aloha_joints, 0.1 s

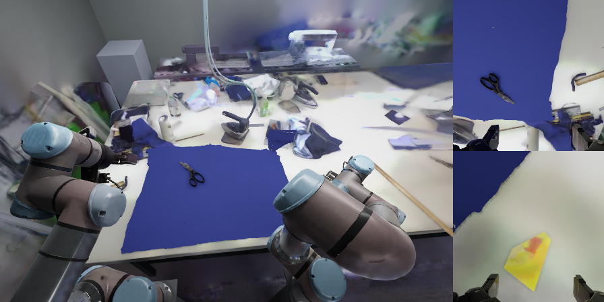R joints 37 -98 137 -131 -87 88, 330 -509 83, 6 -2 -100, 63 -77 5, 88. L joints 71 -127 112 -104 -82 -15, 372 358 425, 51 -3 -86, 3 100 -1, 87. Camera -103 14 969, 67 -4 -74, -8 -100 -2
[1.245, -2.223, 1.959, -1.807, -1.429, -0.253, 1.00, 0.641, -1.708, 2.383, -2.293, -1.524, 1.534, 1.00]

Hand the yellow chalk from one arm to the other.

[1.245, -2.223, 1.959, -1.807, -1.429, -0.253, 1.00, 0.626, -1.656, 2.428, -2.358, -1.553, 1.754, 1.00]
